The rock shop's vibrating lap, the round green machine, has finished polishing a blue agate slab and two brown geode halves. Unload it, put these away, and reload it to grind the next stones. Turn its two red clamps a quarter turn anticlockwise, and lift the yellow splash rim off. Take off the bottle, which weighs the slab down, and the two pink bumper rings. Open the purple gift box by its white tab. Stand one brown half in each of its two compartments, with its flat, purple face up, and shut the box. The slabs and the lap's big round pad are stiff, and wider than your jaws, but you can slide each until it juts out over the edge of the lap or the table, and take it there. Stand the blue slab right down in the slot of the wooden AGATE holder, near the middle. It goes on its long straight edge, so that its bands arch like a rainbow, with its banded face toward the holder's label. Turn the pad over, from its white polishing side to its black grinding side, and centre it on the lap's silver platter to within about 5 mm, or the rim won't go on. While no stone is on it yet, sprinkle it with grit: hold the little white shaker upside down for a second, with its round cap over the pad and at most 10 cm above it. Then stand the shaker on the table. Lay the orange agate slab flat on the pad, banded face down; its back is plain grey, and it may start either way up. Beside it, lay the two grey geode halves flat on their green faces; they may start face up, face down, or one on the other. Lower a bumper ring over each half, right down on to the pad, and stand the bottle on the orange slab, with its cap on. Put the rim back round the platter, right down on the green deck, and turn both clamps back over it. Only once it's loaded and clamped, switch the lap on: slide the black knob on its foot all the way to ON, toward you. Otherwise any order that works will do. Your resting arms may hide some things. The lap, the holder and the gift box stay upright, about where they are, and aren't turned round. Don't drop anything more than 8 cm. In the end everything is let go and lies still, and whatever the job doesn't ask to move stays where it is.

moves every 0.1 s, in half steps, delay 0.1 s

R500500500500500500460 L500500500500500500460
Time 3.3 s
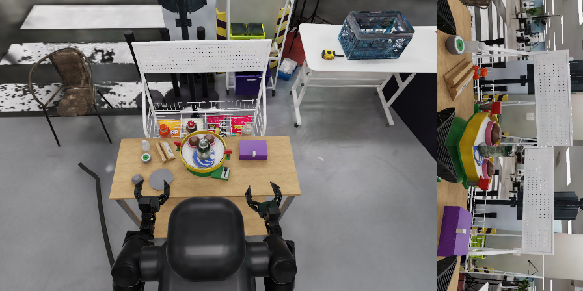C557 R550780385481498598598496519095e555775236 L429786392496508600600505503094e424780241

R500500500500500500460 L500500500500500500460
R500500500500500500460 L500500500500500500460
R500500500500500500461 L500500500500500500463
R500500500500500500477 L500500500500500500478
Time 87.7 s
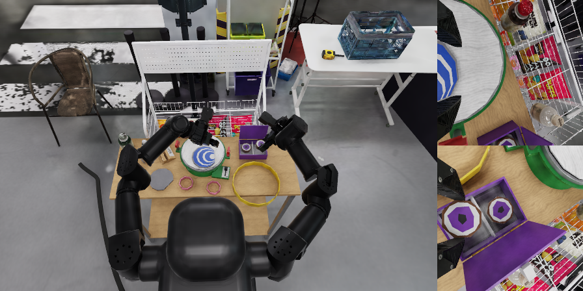C557 R558796441464591520549500587052e594731346 L491785437514591540594500466069e428724359

hold
R506500500500502500490
hold
R500500500500500500504
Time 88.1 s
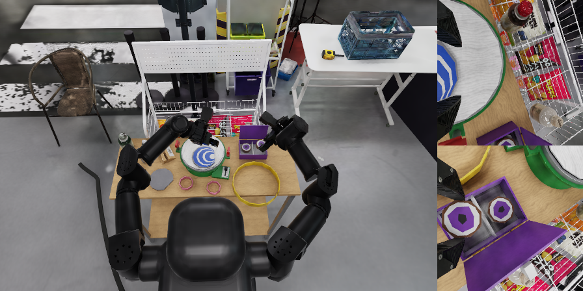C557 R559796441463591520549501587052e594731346 L491785437514591540594500466069e428724359

hold
R498500500500500500490
L502518502
R500500500500500500504 L504538502498502500500
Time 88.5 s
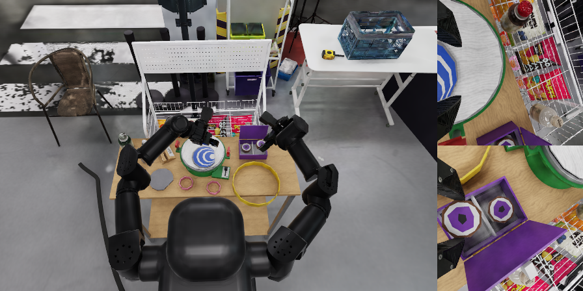C557 R559796441463591520549501587052e594731346 L491785438514590540594500466069e428724359

L504548498
R498500500500500500490 L502546496
L500532498
R500500500500498500504 L500522496
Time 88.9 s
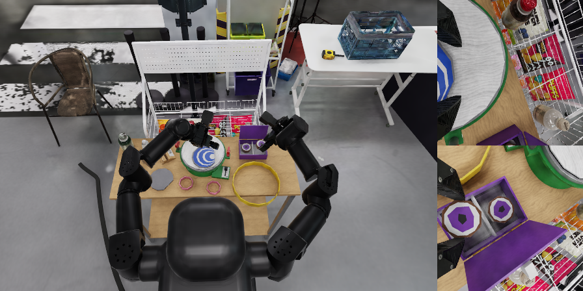C557 R559796441463591520550501587052e594731346 L492793438515591539594500466069e429727359

L502514498
R502500500500500500490 L500514498
L500512498
R502500500500500500504 L500512498
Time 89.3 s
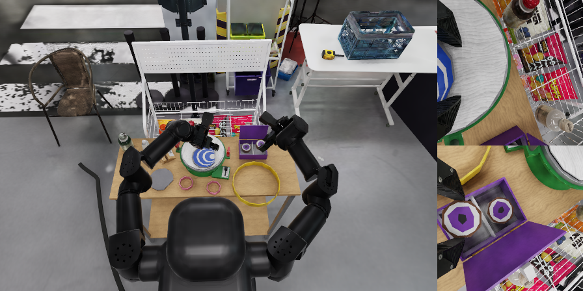C557 R558796441463591520549501587052e594731346 L492795438515591539594500465069e429728359

L497510486
R502500502500500500490 L493508476
L490506465
R498500500500500500504 L488506459e453514489
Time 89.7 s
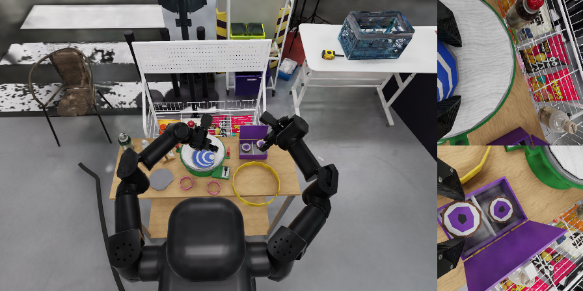C557 R559796441463591520549501587052e594731346 L490796435514591540594500466069e425730358

L489506455e453512487
R496500500500500500490 L487506455
L489508453
R496500500500500500504 L489508453
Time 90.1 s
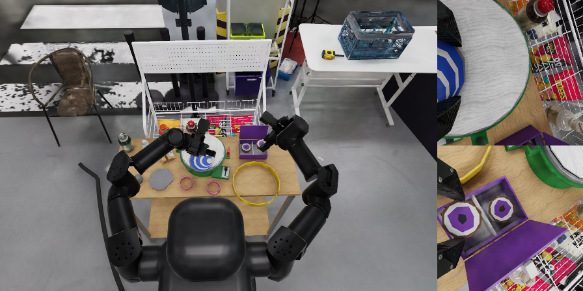C557 R559796441463591520549501587052e594731346 L487795428515590540594500466070e417732355

R498512508 L494510468
R499526518500500500490 L499510484
R505538516 L500510492
R507540512500502500504 L500510494
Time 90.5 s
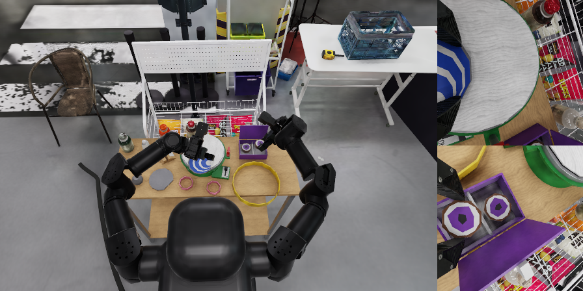C557 R558799443463590520548500588052e592733348 L486795424515590540594500466070e413734354

R508540506 L504504502
R506540500498500500490 L507498510
R506526498 L505498510
R504516498500502498504 L500488504
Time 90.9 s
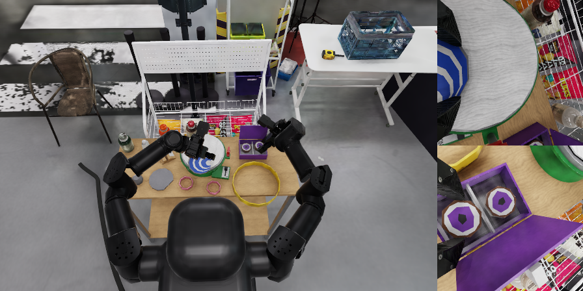C557 R558806444462590520548500588052e589735349 L487795425515591539594499465070e414733354

R506514500 L498478502
R502514498498500500490 L500474504
R504510500 L500476504
R504510500500502500504 L500480504
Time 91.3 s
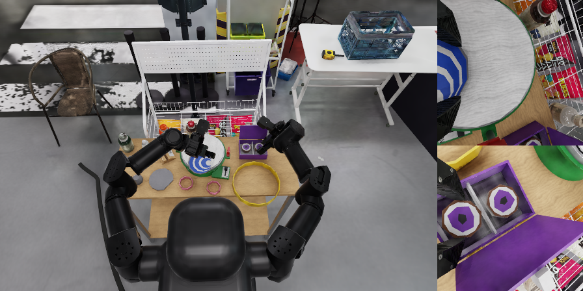C557 R558808444463591520548500588052e589736349 L487792425515591539594499465070e415731355

R506510500 L500480504
R504510498500500500490 L500480504
R504508500 L500480504
R506506500500502500504 L500486504
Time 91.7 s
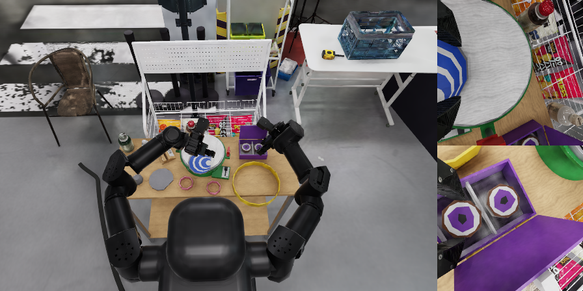C557 R558810444463591520548500588052e589737349 L487789425515591539594499465070e415730355

R506504498 L502492502
R506502498498502500490 L502496502
R504502500 L502496502
R506502500500500500504 L502496502
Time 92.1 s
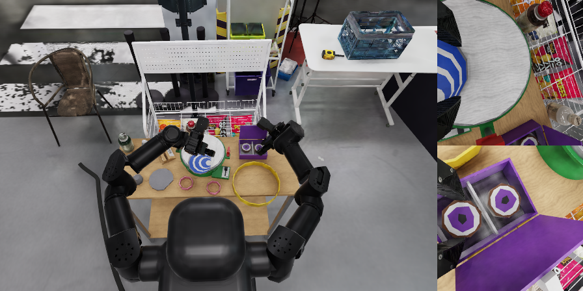C557 R558810444463591520549500587052e589737348 L487788425515591539594500465070e415729355

R504500500 L502496502
R504500498500500500490
hold
R502500500500500500504
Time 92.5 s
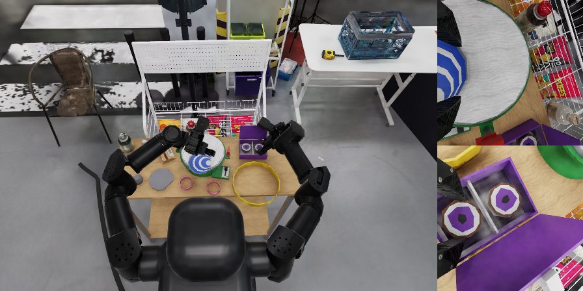C557 R558810444463590520549500587052e589737349 L487787425515591539594499465070e415729355

hold
R502500500500500500514
R502500500500500500506
R502470498
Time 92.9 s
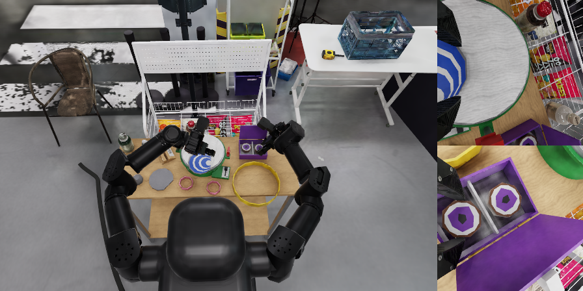C557 R558810444463591520548500587056e589737348 L487787425515591539594500465070e415729355

R500440496
R496452502
R491456487502502500500
R492448467500508500500
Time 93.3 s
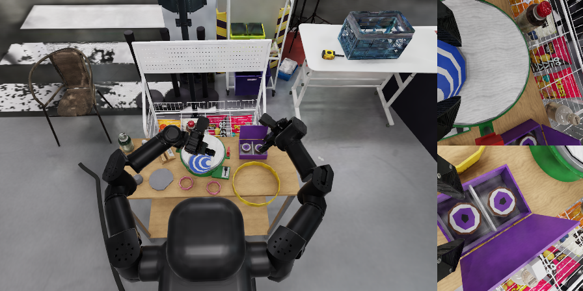C557 R559802443463591521550501587058e591734348 L487787425515591539594500465070e415729355

R490434469504508500500
R484440497508518502500
R483446523508530504500
R478448533508532506500
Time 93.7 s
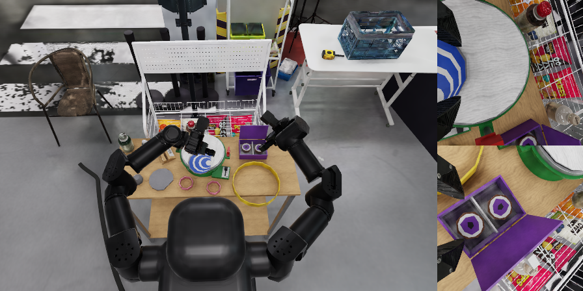C557 R559791440466590528561499579058e596731345 L487787425515591539594500465070e415729355

R476450535508532506500
R480454535508534504500
R480458535508536506500
R482462535508536506500
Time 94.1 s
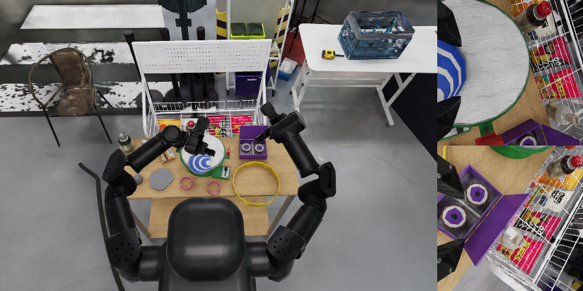C557 R557782448473587541580496560058e590732349 L487787425515591539594500465070e415729355

R482466537508536506500
R478474539508534508500
R482480541506536508500
R489488547506538506500
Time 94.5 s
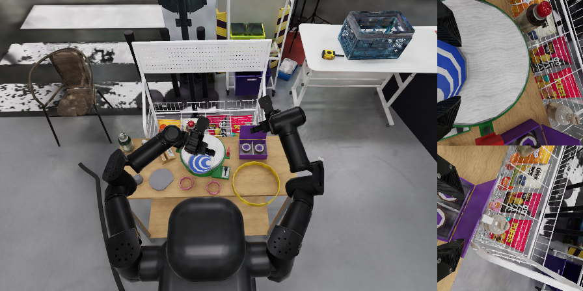C557 R554776456483583552593496537058e580733354 L487787425515591539594500465070e415729355

R479496549506536506500
R475510547506534508500
R475514549505534510500e445504513
R482542531504524506500e476516503 L509512513502514500500
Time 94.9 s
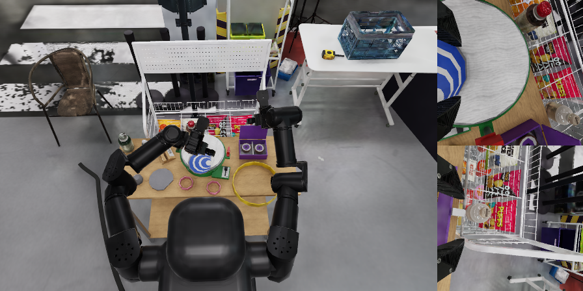C557 R552775467496580560600498510058e568735358 L487787425515591539594500465070e415729355

R489564511502512502500 L517522523502528500500
R499560482 L511530517500520500500
R496536466 L503532510500510500500
R497504452 L502530500
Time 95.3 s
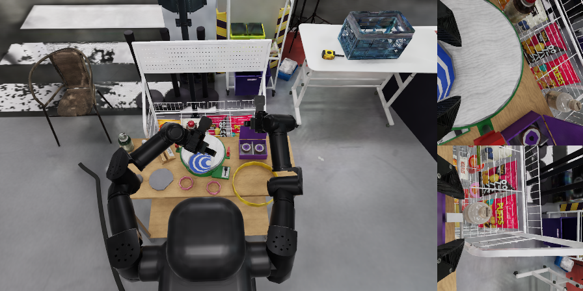C557 R550785468500579561600500501058e566742356 L490791429520590538588500453070e418728357

R498500434e524556471 L500522496
R496504430e522558467 L500516496
R506508434 L500516496
R500520436 L500514496
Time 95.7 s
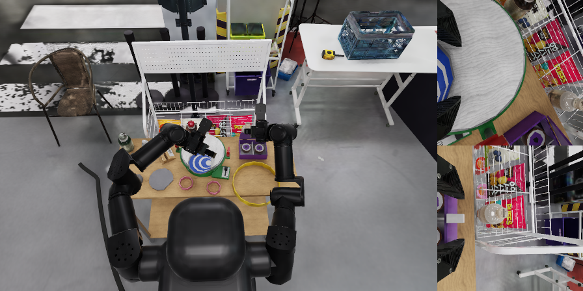C557 R551785455500579561600499501058e570754350 L490795429521590538587501451070e419730356

R494526438 L500512496
R497540442 L495510488
R501548448e533546450 L489508477
R501552456e543536448 L484504467
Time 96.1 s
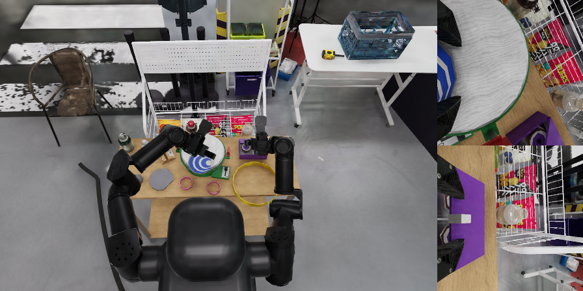C557 R550791442499579561600501501058e571765342 L489796428520590538587501451070e417731356

R502558462 L482502459
R495554474 L489504473
R497546482 L499506488
R497532490e539498478 L500506494
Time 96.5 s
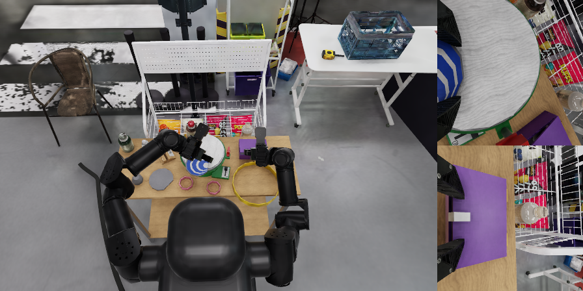C557 R551803436500579561600500501058e577771333 L486795423521590538587500451070e412732354

R496526494e541488486 L500504496
R500512494 L504498504
R492502492 L509494513
R495462480 L507464510
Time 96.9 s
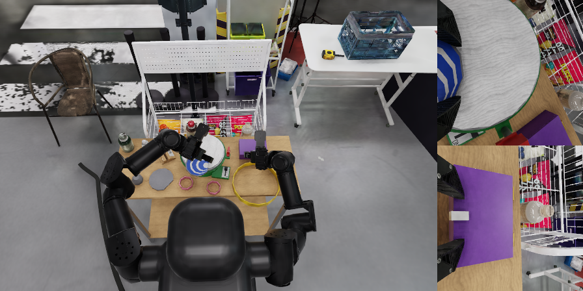C557 R551806435500579562600500500058e583771330 L487795423521590537587500451070e412732354

R496424470e526474509 L500436504
R495436490e526474509 L500452504
R504478502 L502484504
R494500500
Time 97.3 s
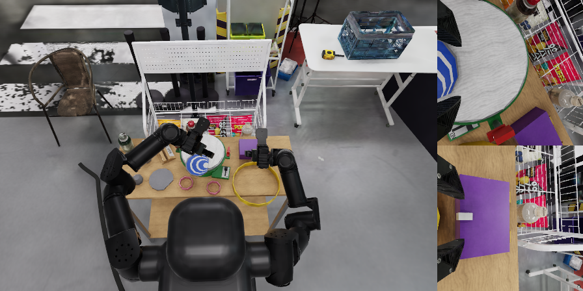C557 R551797431500579561600500501058e586768331 L487787424521590538587500451070e414727355

R496498500
R496498500
R496498500
R496498500
R496498500
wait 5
L495490490501492486460
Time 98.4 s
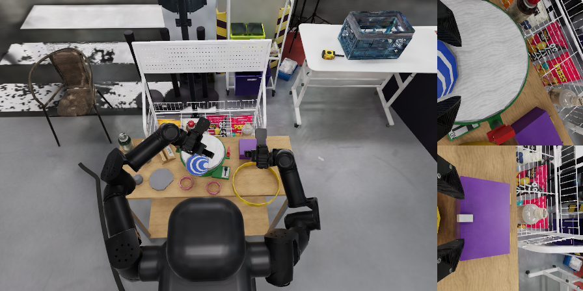C557 R551797431500579562600500501058e586768331 L487787424521590538587500451070e413728355

L491478481502484472460
L483480477504480468463
L494482472504482468482
L492486467504484468493
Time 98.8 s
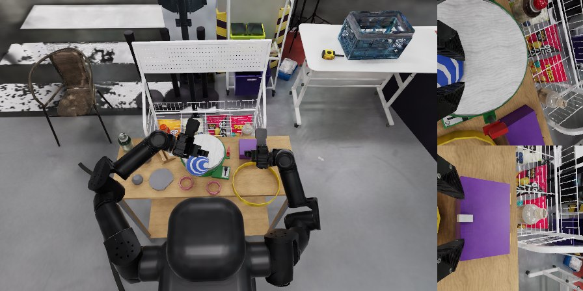C557 R551797431499579562600500501058e586768331 L485783421533585542591484462030e401734348

L490486467504484466500
L488490467504482468500
L488494467504482468500
L488494463504482468500
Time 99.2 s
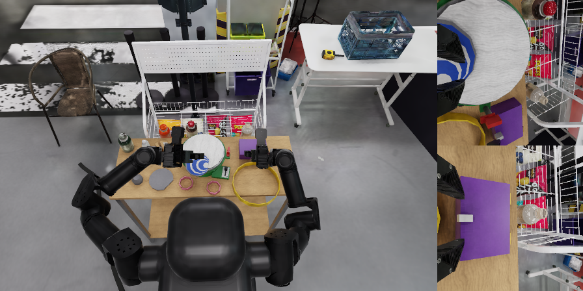C557 R551797431500579562600500501058e586768331 L482781415546574550589463474026e388742335

L484496463504482468500
L488498461504484468500
L484500463502482468500e463522418
L484500461502482468500e466516420
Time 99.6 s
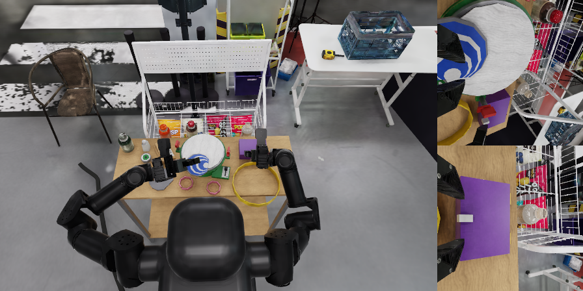C557 R551797431500579562600500501058e586768331 L479780409555560558580442484026e377747319

L484500463504482468500
L486502463504482468500
L486504461502482468500
L486508463502482470500
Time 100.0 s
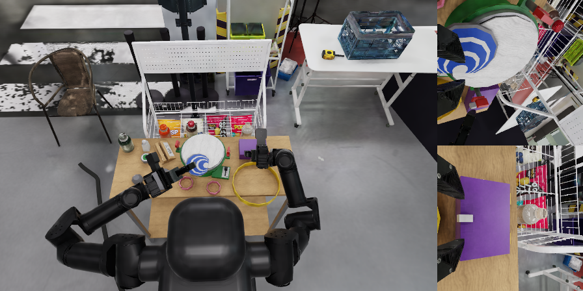C557 R551797431500579562600500501058e586768331 L475779403559544568565425492026e371748304

L486510467502482470500
L488514467502482468500
L488516469502482468500
L490522471500482468500
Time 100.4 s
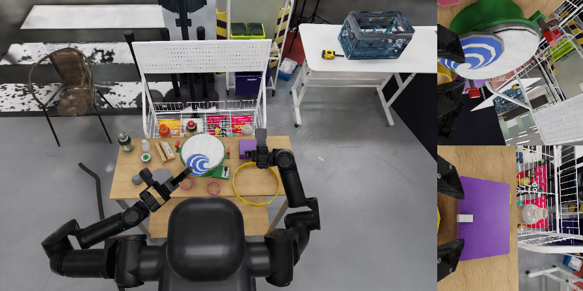C557 R551797431500579562600500501058e586768331 L472780397557528577546411497026e370749294

L491524475500482468500
L493530480502482468500
L491536483502482468500
L491542487500482468500
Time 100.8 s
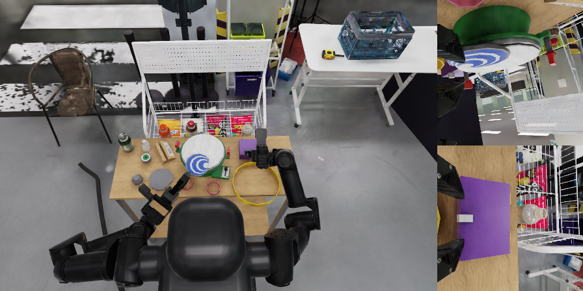C557 R551797431500579562600500501058e586768331 L471784393552512585523403500026e373757288

L491542489500480470500e542562458
L500534508501484478500e546560473
L505526524501490484500
L504512528501492490500
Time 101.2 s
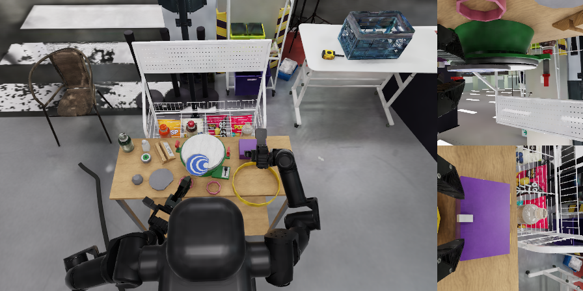C557 R551797431500579562600500501058e586768331 L471792393543502590503400501026e381768282

L505504524
L505500522
L505498518
L505498514
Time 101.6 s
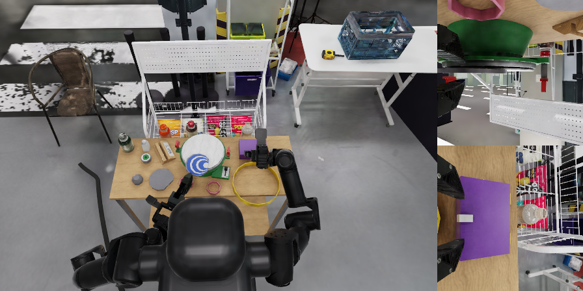C557 R551797431500579562600500501058e586768331 L472793397541501591500400501026e385773284

L505500514
L505500514
L505500514
L504500508
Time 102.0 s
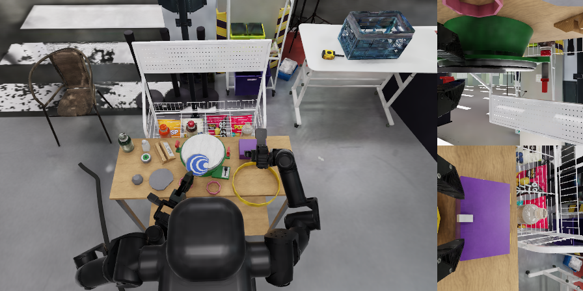C557 R551797431500579562600500501058e586768331 L473793400541501591500400500026e387774285

hold
hold
hold
hold
L498498502500500500474
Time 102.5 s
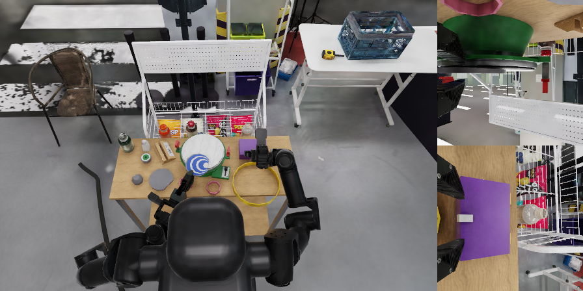C557 R551797431500579562600500501058e586768331 L473793400541501591500400500026e387775286

L498498502500500500474
L500498502500500500483
L500498500502500500494
L498498500502500500494
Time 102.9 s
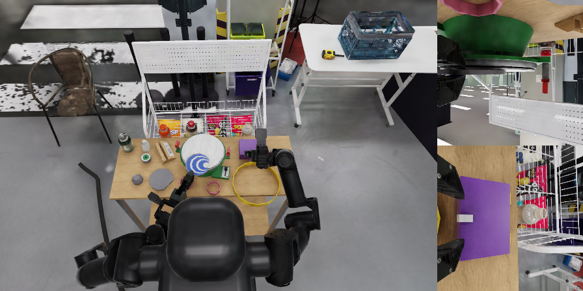C557 R551797431500579562600500501058e586768331 L473793401541501591500400501007e387775286

L500500500500500500494
L500472500
L500440500
L487418489502498508494
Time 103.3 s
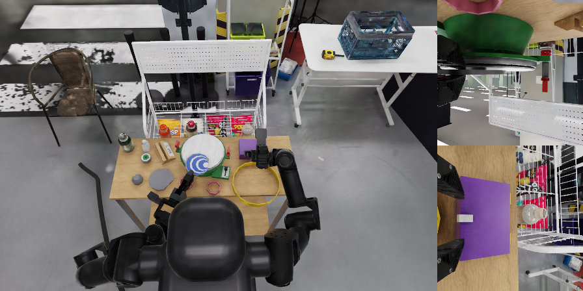C557 R551797431500579562600500501058e586768331 L473790401541502591501400502007e386773286

L473416476499494520494
L464444466497492526494
L462472458494492530494
L460494460492490532494
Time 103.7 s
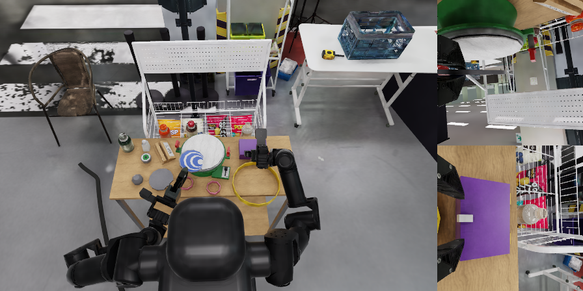C557 R551797431500579562600500501058e586768331 L467777396535510593518402504007e380767286

L462492466492490532494e483476483
L465500482492490532494
L466498498494492532494
L467498512494492534494
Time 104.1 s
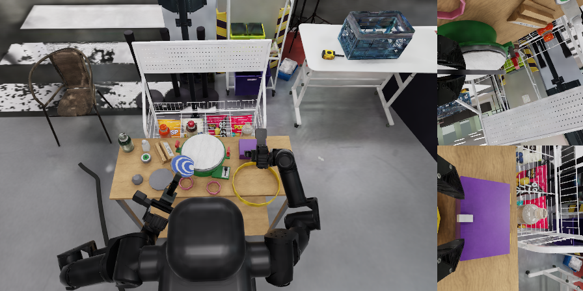C557 R551797431500579562600500501058e586768331 L458778391524524594541410512007e376763284

L469492520496490534494
L470496528496490534494
L472500536494490534494
L471500544496490534494
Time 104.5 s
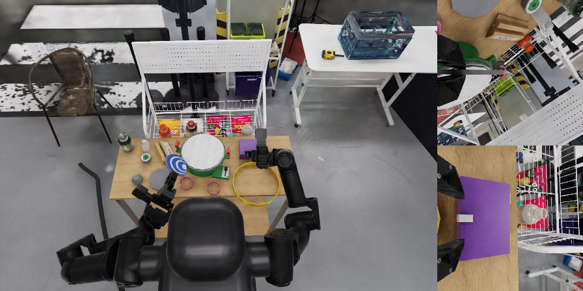C557 R551797431500579562600500501058e586768331 L452778395509534594562424521007e377762289

L473498547496490532494
L471502550494488534494
L473500555496490534494
L475502559496490534494
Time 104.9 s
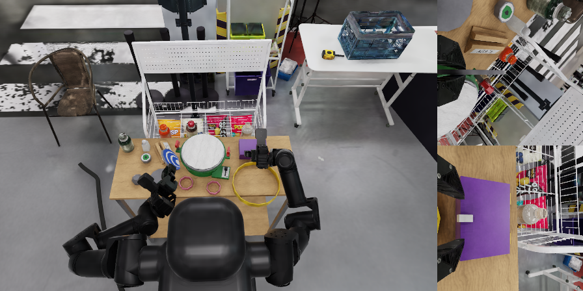C557 R551797431500579562600500501058e586768331 L446780404493539592577443530007e380765298

L475504559494490534494e535522546
L475504559494490534494e538522544
L471502558494488534494
L473504561494488536494
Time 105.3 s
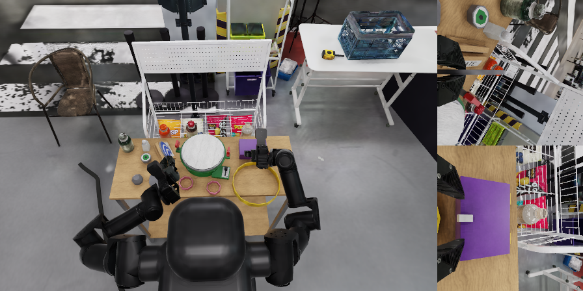C557 R551797431500579562600500501058e586768331 L441781415477539589586466538007e387769308

L475504561494490536494
L477508555494490532494
L479506545497492526494e538514530
L484508535495494522494e537518520
